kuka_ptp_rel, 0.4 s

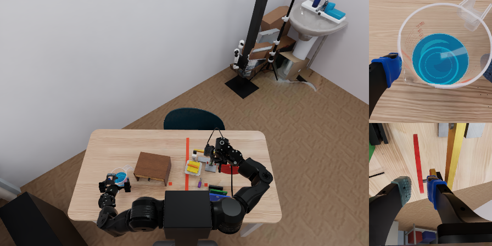R joints 76 47 -77 90 64 37 -87, 317 -182 231, 10 -22 -97, 97 -19 14, 21. L joints -3 -45 17 42 -44 -24 -13, 273 385 63, 80 1 -59, 2 -100 0, 95. Camera -180 -2 1279, 57 1 -82, 1 -100 -1

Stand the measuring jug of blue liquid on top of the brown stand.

R: GRIP(21.6)
L: PTP_REL {A1 -4.05, A2 1.31, A3 1.20, A4 -3.74, A5 1.44, A6 -0.92, A7 0.21}
L: GRIP(95.4)
